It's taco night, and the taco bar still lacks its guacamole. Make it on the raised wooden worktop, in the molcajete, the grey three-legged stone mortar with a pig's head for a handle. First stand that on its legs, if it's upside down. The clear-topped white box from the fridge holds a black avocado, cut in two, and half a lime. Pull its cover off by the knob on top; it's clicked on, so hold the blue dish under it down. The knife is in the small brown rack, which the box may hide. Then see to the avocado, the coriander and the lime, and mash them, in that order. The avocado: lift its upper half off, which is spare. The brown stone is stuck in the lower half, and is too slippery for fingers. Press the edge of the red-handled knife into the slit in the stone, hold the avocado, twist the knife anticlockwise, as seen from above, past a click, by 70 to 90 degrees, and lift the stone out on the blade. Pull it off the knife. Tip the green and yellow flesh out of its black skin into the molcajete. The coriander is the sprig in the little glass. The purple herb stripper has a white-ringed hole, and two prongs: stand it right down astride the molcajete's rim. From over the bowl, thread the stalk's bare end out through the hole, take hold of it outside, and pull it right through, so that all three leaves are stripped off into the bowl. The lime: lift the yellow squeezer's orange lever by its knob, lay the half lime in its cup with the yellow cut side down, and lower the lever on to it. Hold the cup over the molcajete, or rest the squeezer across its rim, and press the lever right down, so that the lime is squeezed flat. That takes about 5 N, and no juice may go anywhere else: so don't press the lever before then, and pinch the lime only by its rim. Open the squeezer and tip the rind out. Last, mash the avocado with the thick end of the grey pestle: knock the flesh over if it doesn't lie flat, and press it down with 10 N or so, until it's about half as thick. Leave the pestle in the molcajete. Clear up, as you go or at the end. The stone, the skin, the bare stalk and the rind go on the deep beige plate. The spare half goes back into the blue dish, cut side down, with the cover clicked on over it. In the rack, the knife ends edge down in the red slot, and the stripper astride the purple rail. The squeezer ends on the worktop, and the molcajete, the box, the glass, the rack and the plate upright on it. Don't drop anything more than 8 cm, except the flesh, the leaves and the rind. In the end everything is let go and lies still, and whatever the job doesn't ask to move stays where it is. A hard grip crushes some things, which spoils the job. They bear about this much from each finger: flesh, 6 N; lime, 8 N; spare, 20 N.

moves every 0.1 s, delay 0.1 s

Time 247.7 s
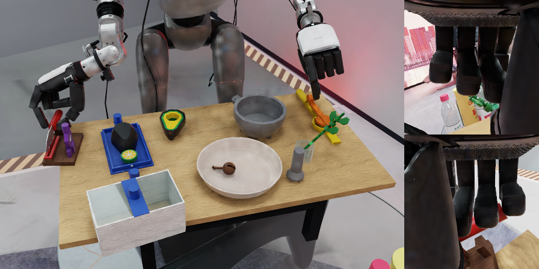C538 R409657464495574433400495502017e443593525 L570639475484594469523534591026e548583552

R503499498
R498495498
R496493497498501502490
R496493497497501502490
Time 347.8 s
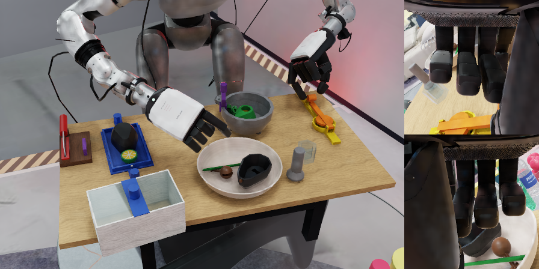C538 R510645443563567539567477430032e430601480 L577657502514599491592490539037e575574533

R504490514504479504505 L500505501
R503490517504479504505 L500504501
R503490519505479505505 L500504502
R503490523505480505505 L501504501
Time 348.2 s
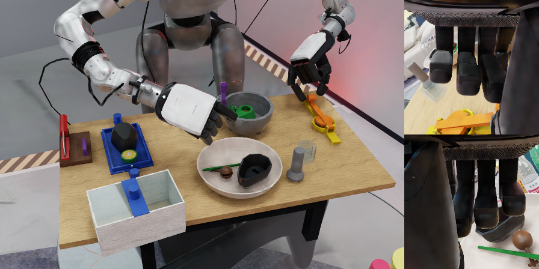C538 R512642448546568557585484450033e431599471 L577658502514599491592490539037e575575533

R503489525505480505505 L501504501
R503489528505480504505 L500504501
R504488530504479504505 L500504501
R505488531504480503505 L500504501
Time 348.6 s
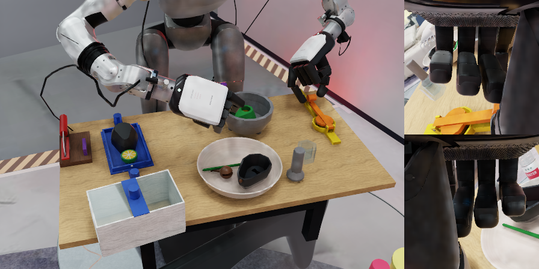C538 R513640458524568569596493473033e434599465 L577659502514599491591490539037e574576533

R505489529504483503505 L500503501
R504491524504487502505 L500503501
R504491519503490502500 L500502501
R504492515503492501500 L500502501
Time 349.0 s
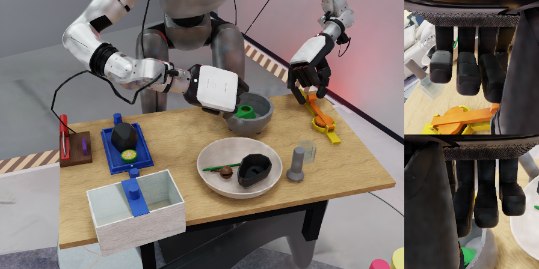C538 R514638469504566575600499495033e438601462 L577660502514599491591490539037e574577533

R504492512502494500500
R504492509502495500500
R504492507502496499500 L500501500
R505492506502497499500
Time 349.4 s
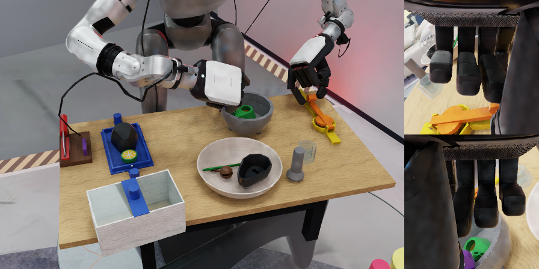C538 R514637473497564576600501503033e440602461 L577661502514599491591490539037e574578533

R504493506502497499500
R504492506501497499500 L500501501
R505492503
R504493501 L500501500500500500466
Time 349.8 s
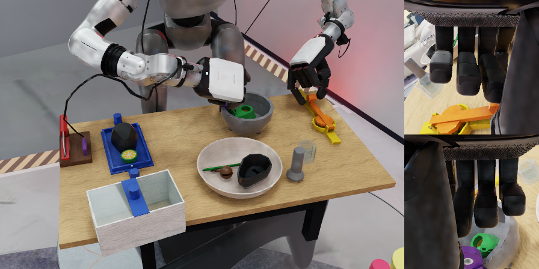C538 R514636476493563577600502508033e441602460 L577661502514599491591490539037e574578533

R504494498 L500500500500500500466
R504494498 L500500500500500500487
R504494497 L500500499500500500495
R504494497 L500500500500500500495
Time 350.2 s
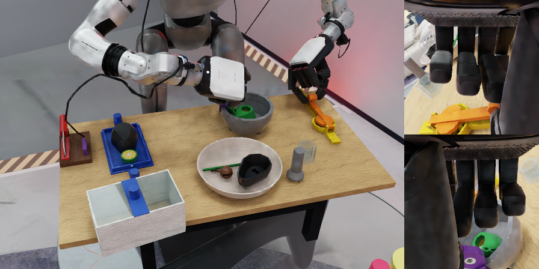C538 R514636476493563577600502508034e441603460 L577661502514599491592490539022e574578533

R503495497 L500500500500500500495
R503497497
R502498498
R501499498
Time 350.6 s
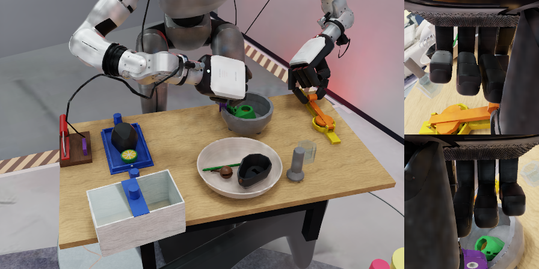C538 R515635476494563577600500507034e441603460 L577661502514599491592490539022e574578533

hold
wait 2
R499506503
R499511506
R499511506
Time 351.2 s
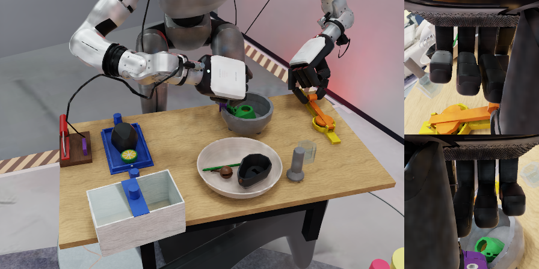C538 R515635476495563578600500507034e441603460 L577661502514599491592490539022e574578533

R499510506
R499510507
R499510508
R499509507
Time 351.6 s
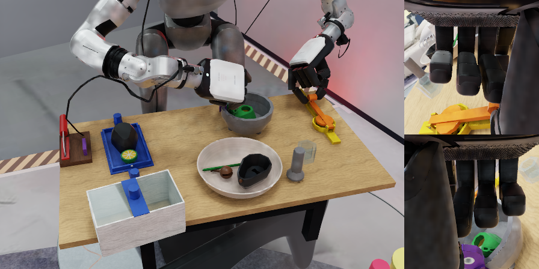C538 R515639478495563577600500506034e441604462 L577661502514599491592490539022e574578533

R498508507
R499508508
R499507508
R499505507501498500460
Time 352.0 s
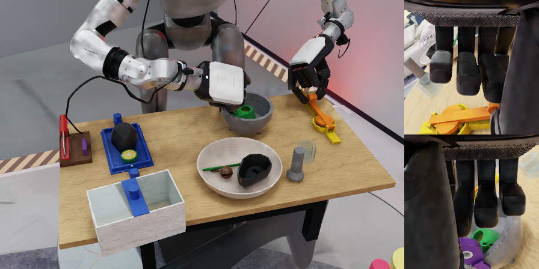C538 R515641479495563577600500506034e441605462 L577661502514599491592490539022e574578533

R499503505501498501460
R499502505501499501487
R499502504500499501494
R499502504500499500494
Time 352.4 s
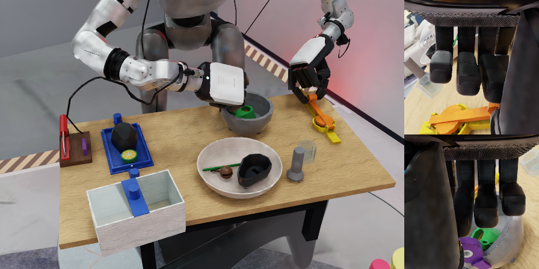C538 R515641480494563577600500507014e441605463 L577661502514599491592490539022e574578533

R499502503500499500494
R499501503
R499501502
hold
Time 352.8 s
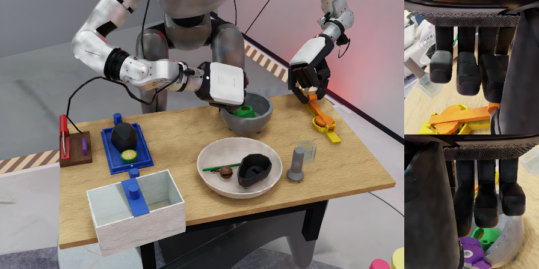C538 R515641480494563577600500508014e441605463 L577661502514599491592490539022e574578533

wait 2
R500501500500500500520
R500500500500500500520
R500500500500500500513
R500500500500500500505
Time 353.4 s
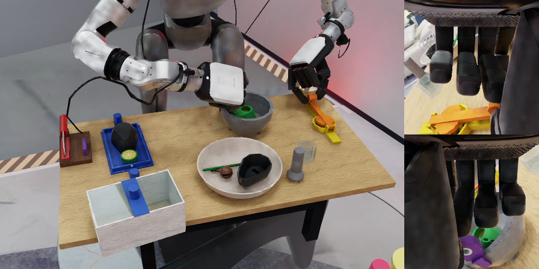C538 R514642481494563577600500508016e441605463 L577661502514599491592490539022e574578533

R500499500500500500505
hold
R500500503
R500500506
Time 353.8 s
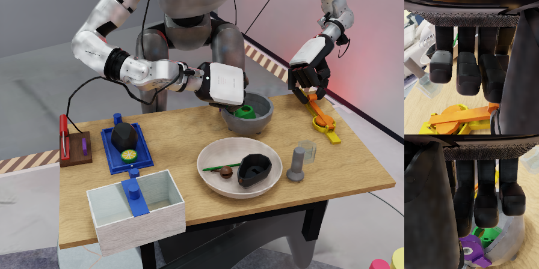C538 R514642481494563577600501508017e441605463 L577661502514599491592490539022e574578533

R500500504500500500478
R500500501499500500478
R500500499500500500492
R500500500500500500492
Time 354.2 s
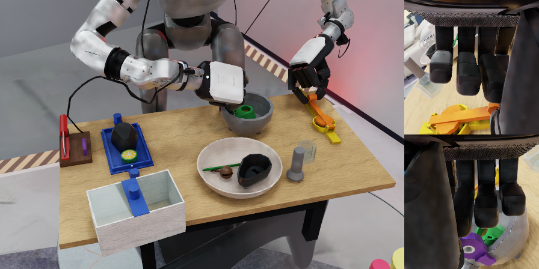C538 R514642482494563578600500508016e440605463 L577661502514599491592490539022e574578533

R500500500500500500492
R500500500
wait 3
R500490500
R500479500
R499473494500503498492
R498474488500506497492
R496484475501513494492
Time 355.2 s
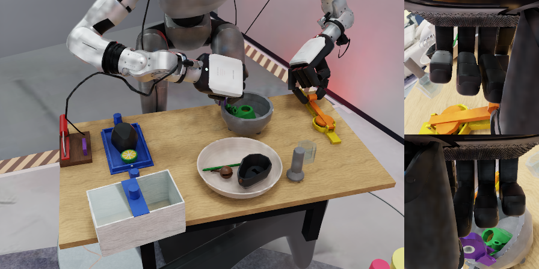C538 R514636481495563578600501506016e439602463 L577661502514599491592490539022e574578533

R497490465501518491492
R495495458501521489492 L501490496497500499490
R495496455500522489492 L502481493494500498490
R494496456501522489492 L504474488491499497490
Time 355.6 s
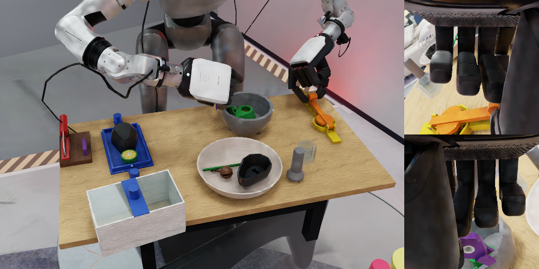C538 R511635471515560579599494486016e433598466 L577660503515598491592489538022e574577533

R493496456501522490492 L505471482489499497490
R491496457501522491492 L506471479488499496490
R490496459502522491492 L506471477488499496490
R488496462503522492492 L507471474487499496490
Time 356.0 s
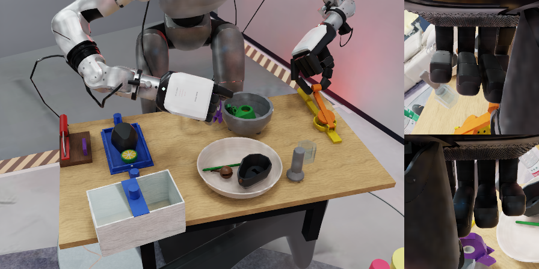C538 R507635457543554573590485458016e430597471 L578650499519596481591489540022e575570534

R487496463503523492492 L507470471486499495490
R486496465503523493492 L509472467486499495490
R486496466504523493492 L509474465486499495490
R484496468504523495492 L511479462486499495490
